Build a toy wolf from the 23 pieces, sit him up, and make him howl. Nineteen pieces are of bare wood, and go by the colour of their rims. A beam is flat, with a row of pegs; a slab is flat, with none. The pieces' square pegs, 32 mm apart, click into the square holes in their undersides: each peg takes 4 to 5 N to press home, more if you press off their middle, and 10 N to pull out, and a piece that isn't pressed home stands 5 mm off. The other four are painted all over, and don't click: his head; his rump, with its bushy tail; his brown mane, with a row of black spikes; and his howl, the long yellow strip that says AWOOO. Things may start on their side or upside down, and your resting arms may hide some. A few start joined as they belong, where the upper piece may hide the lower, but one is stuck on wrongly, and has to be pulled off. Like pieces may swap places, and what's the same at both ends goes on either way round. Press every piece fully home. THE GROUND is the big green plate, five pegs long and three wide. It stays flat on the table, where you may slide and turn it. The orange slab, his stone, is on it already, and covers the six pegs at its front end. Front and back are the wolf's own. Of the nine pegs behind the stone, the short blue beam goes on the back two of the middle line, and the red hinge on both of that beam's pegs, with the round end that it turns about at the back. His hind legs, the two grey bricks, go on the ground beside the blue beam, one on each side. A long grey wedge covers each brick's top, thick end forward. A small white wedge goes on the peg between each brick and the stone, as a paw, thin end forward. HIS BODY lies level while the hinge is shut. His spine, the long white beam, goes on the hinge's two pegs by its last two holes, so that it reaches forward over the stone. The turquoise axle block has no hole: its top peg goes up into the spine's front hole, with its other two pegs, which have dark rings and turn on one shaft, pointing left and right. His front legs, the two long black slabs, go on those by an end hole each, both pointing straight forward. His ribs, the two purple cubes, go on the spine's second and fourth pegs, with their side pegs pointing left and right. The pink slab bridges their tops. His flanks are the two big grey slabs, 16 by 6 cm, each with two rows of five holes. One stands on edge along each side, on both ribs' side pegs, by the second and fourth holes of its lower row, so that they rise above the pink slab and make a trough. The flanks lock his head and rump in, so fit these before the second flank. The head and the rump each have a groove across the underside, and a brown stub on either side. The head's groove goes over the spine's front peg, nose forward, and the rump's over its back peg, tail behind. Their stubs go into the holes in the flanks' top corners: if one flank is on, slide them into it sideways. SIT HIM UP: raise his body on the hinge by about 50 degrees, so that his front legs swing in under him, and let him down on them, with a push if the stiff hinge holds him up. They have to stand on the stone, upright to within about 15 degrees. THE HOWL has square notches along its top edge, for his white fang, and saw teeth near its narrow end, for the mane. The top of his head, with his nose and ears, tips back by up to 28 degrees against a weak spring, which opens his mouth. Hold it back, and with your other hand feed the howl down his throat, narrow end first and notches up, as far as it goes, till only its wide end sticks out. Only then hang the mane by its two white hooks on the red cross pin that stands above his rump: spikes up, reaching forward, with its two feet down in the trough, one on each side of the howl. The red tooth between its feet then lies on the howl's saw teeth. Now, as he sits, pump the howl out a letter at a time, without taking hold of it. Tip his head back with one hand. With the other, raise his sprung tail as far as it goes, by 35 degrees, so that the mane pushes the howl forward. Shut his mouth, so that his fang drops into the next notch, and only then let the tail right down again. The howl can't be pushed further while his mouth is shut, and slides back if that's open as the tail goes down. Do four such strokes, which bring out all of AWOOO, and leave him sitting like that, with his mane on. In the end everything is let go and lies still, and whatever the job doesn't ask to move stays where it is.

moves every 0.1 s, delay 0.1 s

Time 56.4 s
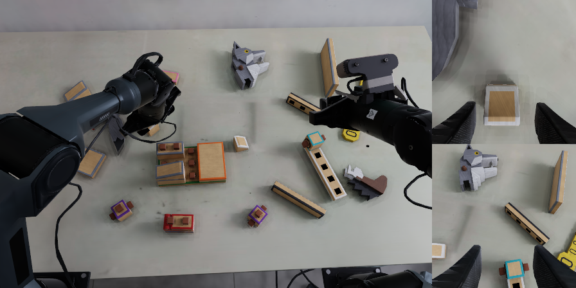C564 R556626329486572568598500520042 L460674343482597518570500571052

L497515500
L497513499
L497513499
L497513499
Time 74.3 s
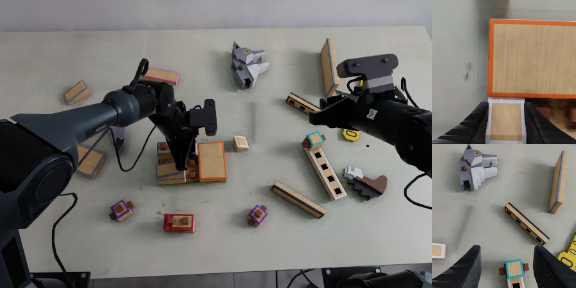C564 R556626329486572568598500519042 L487675326526597502509499400031

L500498500
L500498500
L500498500
L500498500
L500498500
hold
L500498500
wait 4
L500499500500500500514
L500499500500500500509
L500499500500500500506
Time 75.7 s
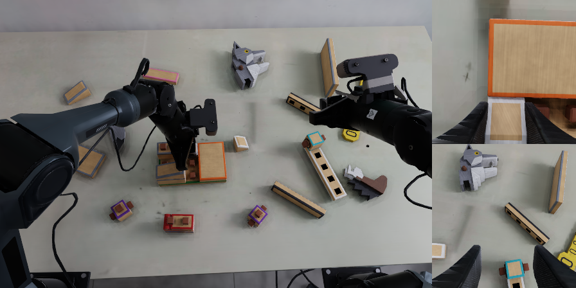C564 R556626329486572568598500519042 L487675326526597501509499400036

hold
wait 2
L497493501
L494486501
L493480501
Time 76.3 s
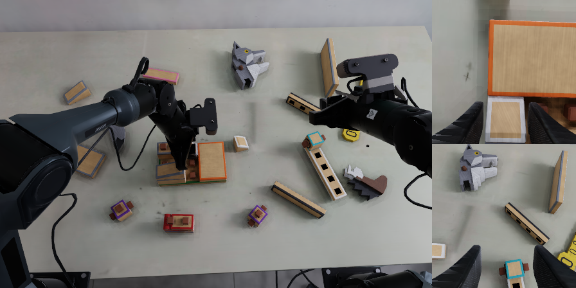C564 R556626329486572568598500519042 L487673326526597501508499400040

L493478501
L494486501
L495494501
L496499501
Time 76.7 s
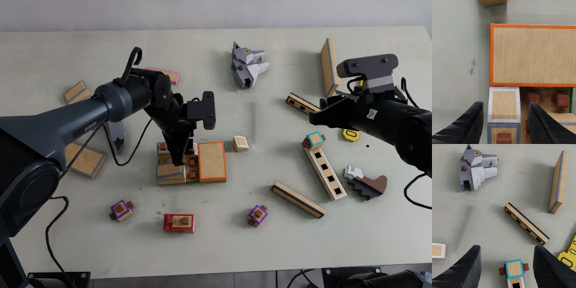C564 R556626329486572568598500519042 L486667325526597502507500400040

L497501502
L497501502
L497501502
L497501502
L497501502
L498501501
hold
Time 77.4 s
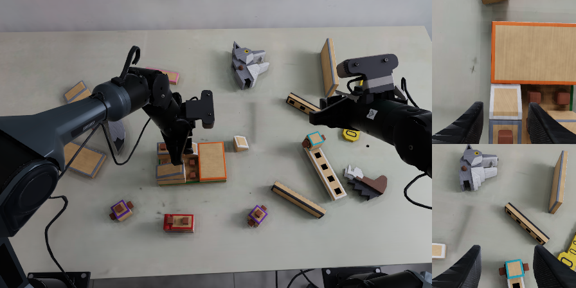C564 R556626329486572568598500519042 L486667326526597502508500400040

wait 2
R496504503498495497500 L492490506500498499500
R492508505496490493500 L483479512500497499500
R491509505495490492500 L483476512500497499500
R490512505494489492500 L479483518501496498500
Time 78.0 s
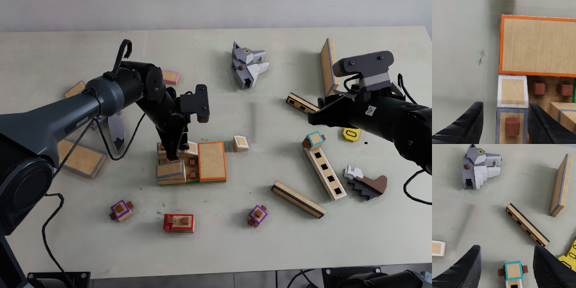C564 R555627330485574566596496526042 L481663329527596502512499401040

R490513504494488492500 L475493523500495497500
R489513504494487491500 L472498527500494497500
R487514504493487491500 L470500527500493496507
R486514504493486492500 L470504525499493496507
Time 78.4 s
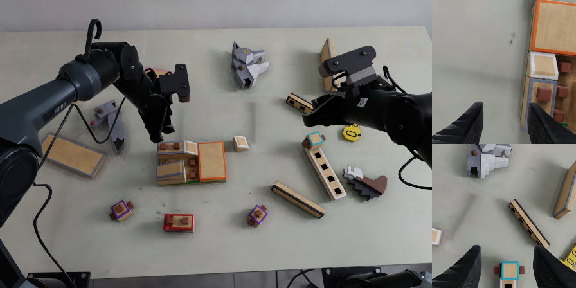C564 R553630332485578561593490536042 L473660336528596506518500402041

R487514503494487492500 L471506524499494496500
R487514503494486492500 L470506523499494496506
R486515502494486493500 L469507522499494496506
R487514502494486493500 L470507521499494496500
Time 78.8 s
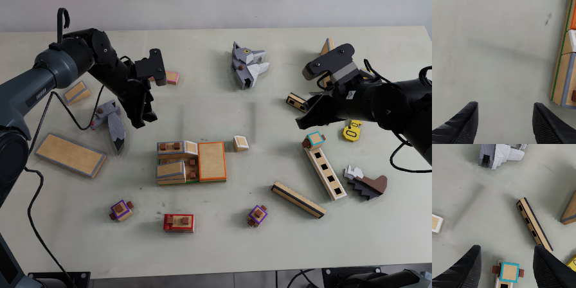C564 R550633333483583554585485550042 L462660345531595509526500403049

R486515502494486493506 L468507520499494496500
R486515502494485493506 L467506519500493496500
R486515501494486494500 L468506518500494496500
R485515500494485494500 L466507517500494495500
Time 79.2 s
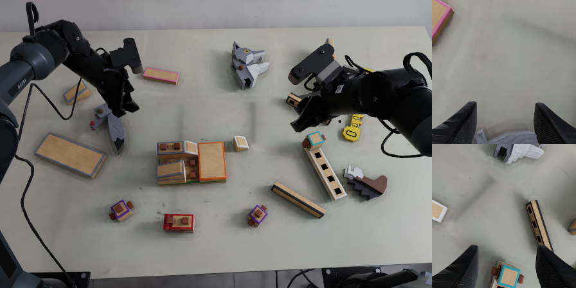C564 R546636335482586547576481563047 L450661352533594512534500406051

R485515500494485494500 L465507516500494495500
R486515500494485494500 L466507514501494495500
R486515499494485495506 L465507513501494496500
R485516499494485495506 L464508513501494496500
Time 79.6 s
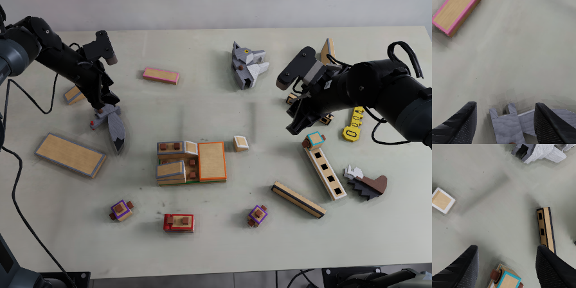C564 R543640336481590540564480575048 L437662358536592516541500409051

R485515498494485496500 L465508512501494496500
R485516498494484496500 L464508510501494496500
R485516497494484496500 L463508508502494496500
R485516497494484496500 L464507508502494496500
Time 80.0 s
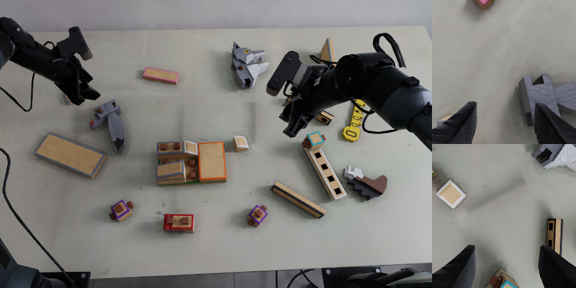C564 R539644336479592532550482585051 L424663362537591521548501413051

R485516497494484496500 L463508507502494496500
R484516496494484497500 L462509506502494495500
R485516496494485497500 L464509505502494495500
R483518495493482497500 L476522509502495496500
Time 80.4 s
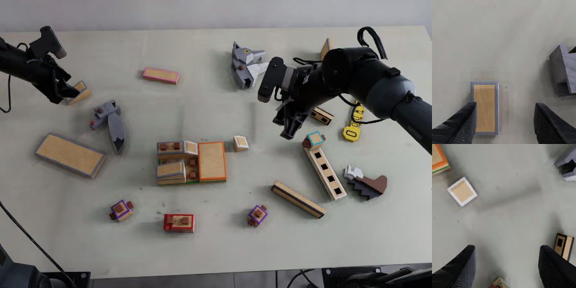C564 R536648337478595524534484593051 L410665364538589527555502417051

R481520494493479497500 L489533513502496497500
R485516494494485498500 L498528511502498498500
R485517493494484498500 L501517509
R483518493493482498500 L502507506
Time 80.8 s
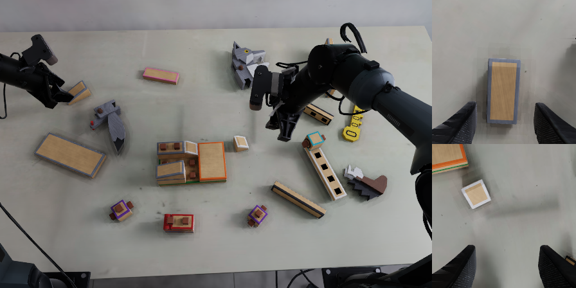C564 R531652337477596516516488598051 L404673366539587529559500419051

R480521492493478498500 L502504504
R479524490492476499500 L502504504
R479525489492476500500 L502504503
R479525489492476500500 L502504503
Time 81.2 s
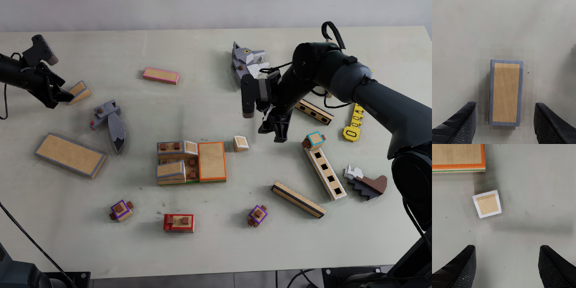C564 R525659336476597504491494599051 L404673366539587529558501419051

R485518490494483500500 L502504503
R488517490496490500500 L502504503
R491517492497494501500 L502504503
R491518493497496501500 L502504502
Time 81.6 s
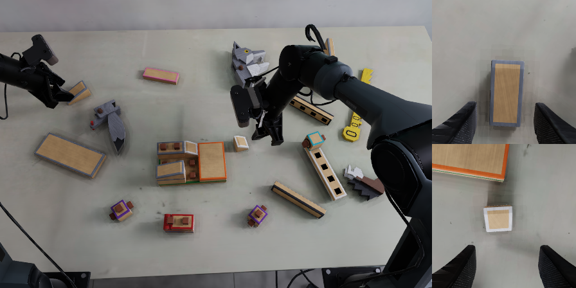C564 R522664335476597497478497597051 L404673366539587530559501419051

R492519492497497500500 L502503501
R493518493497497500500 L502502500
R494517492497498500500 L502502500
R494516492497498500500 L502502500
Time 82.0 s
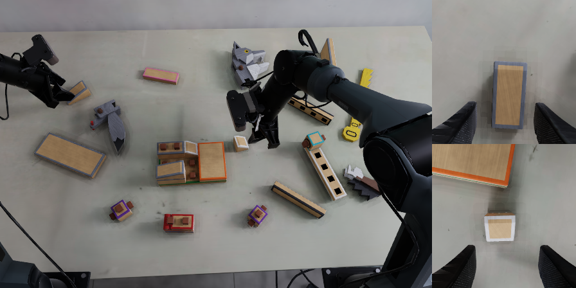C564 R520667335475597495475498597051 L404673367539587531559502419051

R494515492498498500500 L502502499
R495515492498498500500 L502501500
R496513492498498500500 L502501500
R497510493497498500500 L502501500
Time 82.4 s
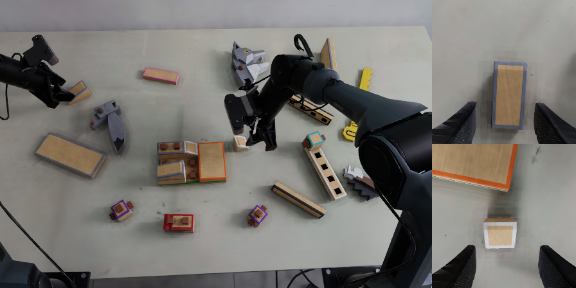C564 R519670334475597495474498596051 L404673367539587531559502419051

R498509493497499499500 L502501500
R498508493 L502501499
R497506494 L502501499
R498506494 L502501500
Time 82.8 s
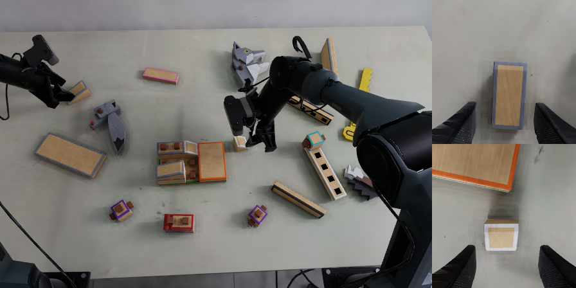C564 R519671334475597494473499596051 L404674367539587530559501419051

R498506494 L502501499
R498506494 L502501499
R498506494 L502501499
R498506494 L502501499
R498506494 L502501499
R498506494
R498506494
R498506494
R499505495
R500503496
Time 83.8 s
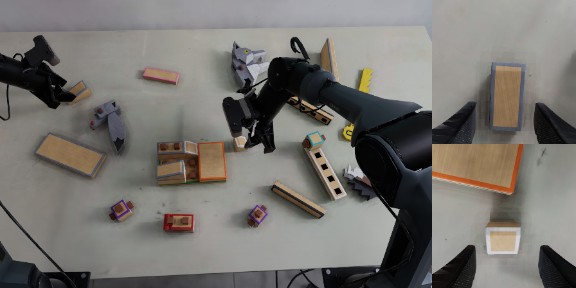C564 R519672333475597493472499596051 L405674367540587530559501419051

R501502497
R500501498
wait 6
R499507499
R498511499
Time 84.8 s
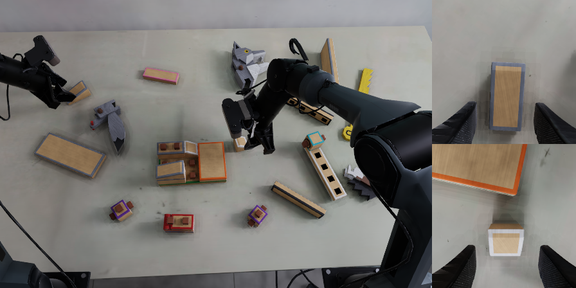C564 R518672333476597493472500596051 L405674367540587530559501419051

R497513499
R497509500
R497507500
R497507500
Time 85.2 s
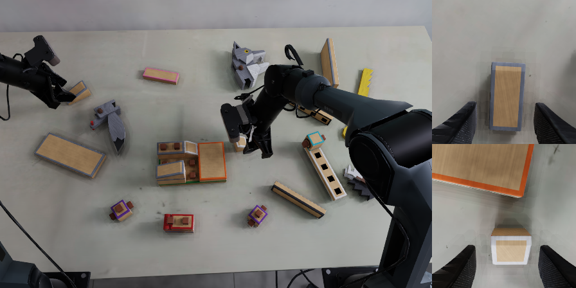C564 R518676332476597492473502596052 L405674367540587530559501419051

R498507500
R498507500
R497507501
R497506501
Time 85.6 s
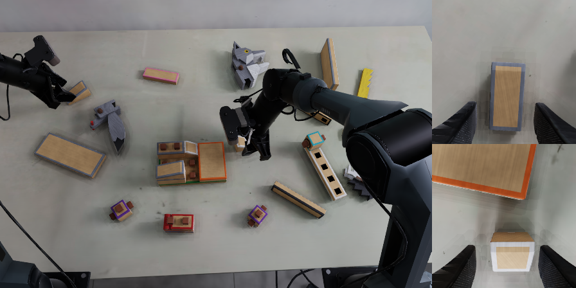C564 R518678331476597492474502596052 L405674367540587530559501419051

R498503501
hold
R499500501501499501460
R499500501501499501460
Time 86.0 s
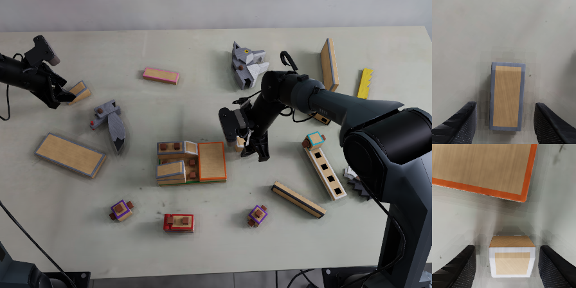C564 R517680331476597492474502596045 L405674367540587530559501419051

R500500500501499500462
R500500500500499500470
R500500500500499500470
R500499500501499500470
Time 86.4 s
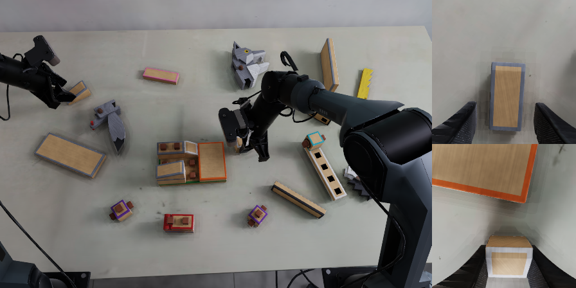C564 R517680331476597492473501596031 L405674367540587530559501419051

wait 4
R500480500
R499460500
R487451494501502501490
R475449488500505501490
R468459482500506501490
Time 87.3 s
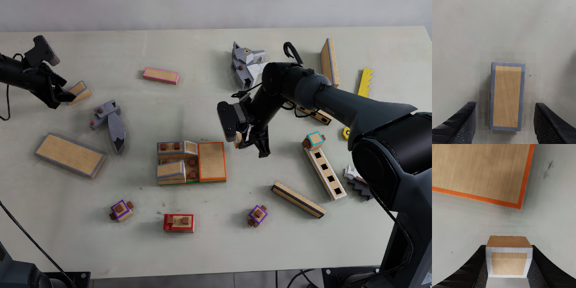C564 R515670330475597493473500596031 L405674367540587530559501419051

R466468479499507501490
R472475483500506500490
R474477483500507500490
R473476481500507501490
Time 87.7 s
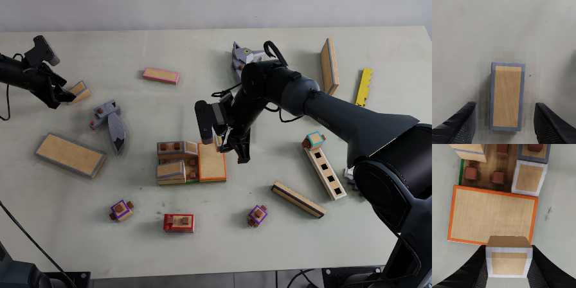C564 R503662323474596494479501598031 L405674367540587530559501419051

R475477482500507501490
R475477481500506502490
R478479482500506502490
R480481484500506501490
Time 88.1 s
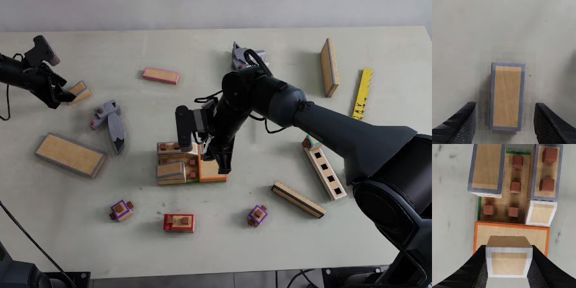C564 R495657316473596495485501599031 L405674367540587530559501419051

R484483487500505501490
R490486494501504501490
R494493498
R496498500
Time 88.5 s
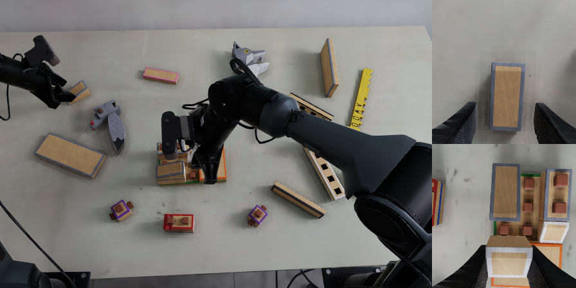C564 R489655310472596495490502599031 L405674367540587530559501419051

R496501500
R497504500
R497505500501503501490
R497506500
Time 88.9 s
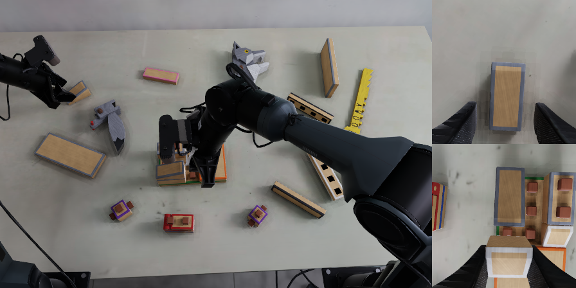C564 R489656309472596495489502599031 L405674367540587530559501419051

R496506500
R496504501
R497502502
R499501502
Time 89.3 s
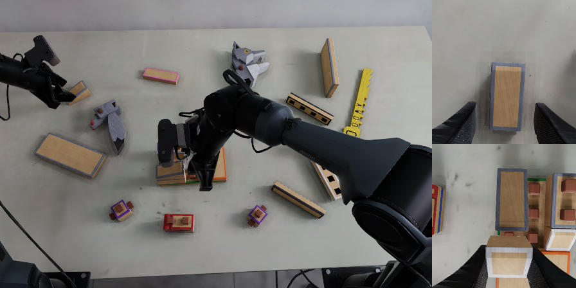C564 R488658309471596496490501600031 L405674367540587530559501419051

R499500502
R499500502
R499500502
R499500502
R499500502
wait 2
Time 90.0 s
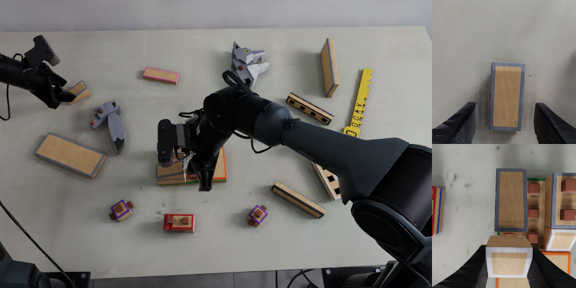C564 R488658309471596496491501600031 L405674367540587530559501419051

hold
R499499501
R499499501
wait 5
R500500503
R501500505500500502490
R501501505
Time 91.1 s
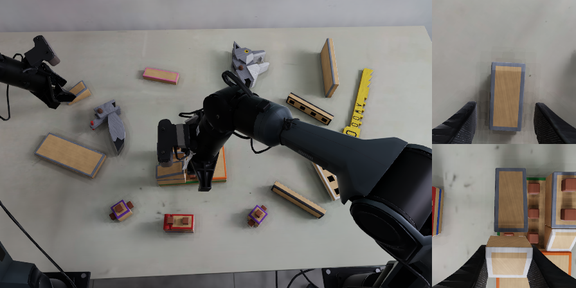C564 R488658309471596496492501600031 L405674367540587530559501419051

R501501504
R502503503
R503504502
R503505501
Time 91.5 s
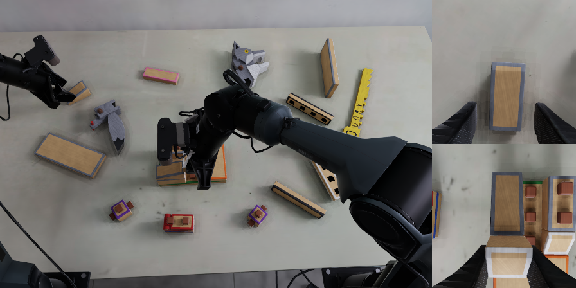C564 R487658310469595497492501600030 L405674367540587530559501419051

R503505500
R504505500
R504505500
R503505499
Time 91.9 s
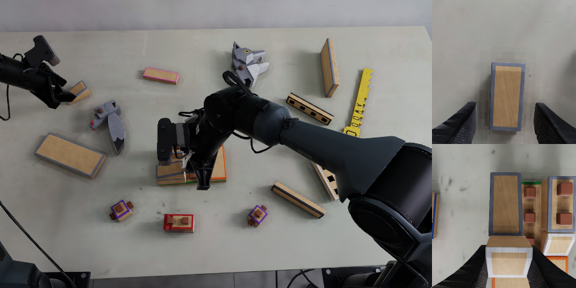C564 R487659310469595497492500600030 L405674367540587530559501419051

R502505498
R502505498
R501506498
R501506498
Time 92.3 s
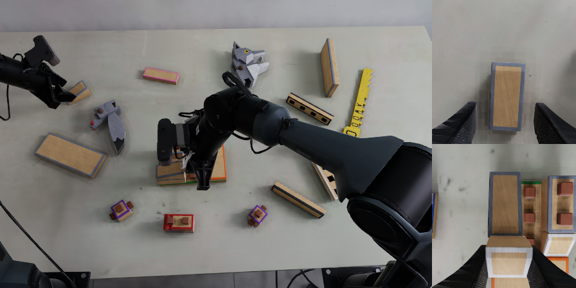C564 R487660310469595497492500600030 L405674367540587530559501419051

R501506498
R501506498
R501507498
R501509498
R502511498
R502514498
R502517498
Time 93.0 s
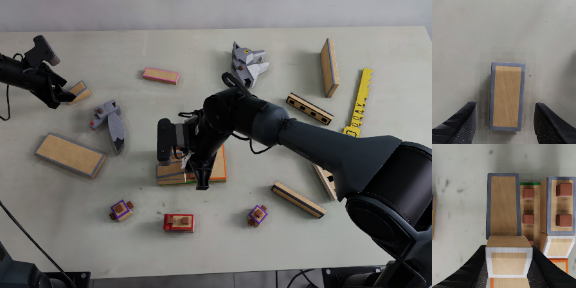C564 R486660310469595498493500600030 L405674367540587530559501419051

R502521498
R502525498
R502529498
R502533498
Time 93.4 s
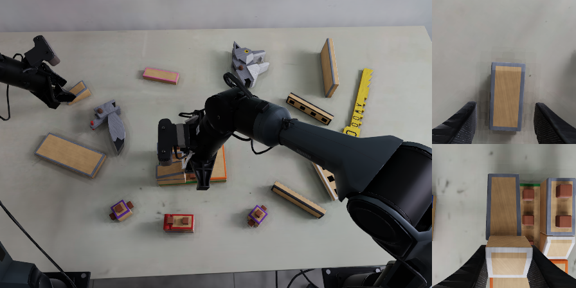C564 R486660310467594498492500600030 L405674367540587530559501419051

R502534498499500497490
R502536498499500497490
R502537498499500497490
R502538498499500497490
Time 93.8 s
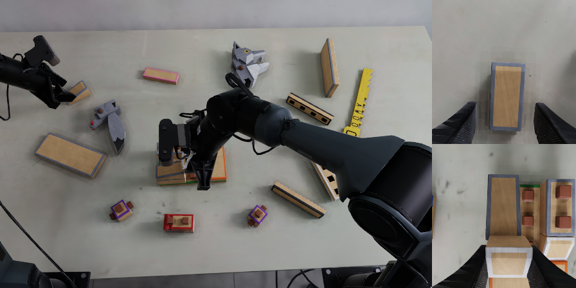C564 R486660310466594498491499600030 L405674367540587530559501419051

R502538498498501496490
R502537498498501496490
R502536498499501496490
R502537498499501496490
R502538498499501496490
R502538498499501496490
R502539498499501496490
R502540498499501496490
R502541498499501496490
R502541498499501496490
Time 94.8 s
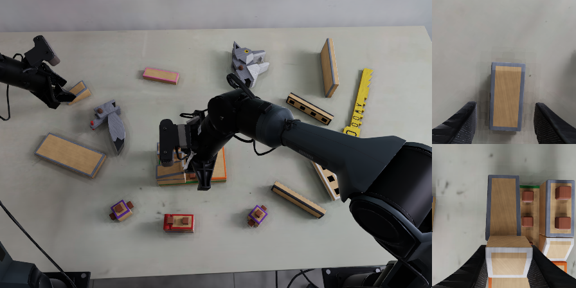C564 R486660311465594499491498600031 L405674367540587530559501419051

R502541498499501495490
R503542497498500494490
R504543497498500493490
R504544497498500493490
R504544496498500493490
R503545496498500492490
R503545496498500492490
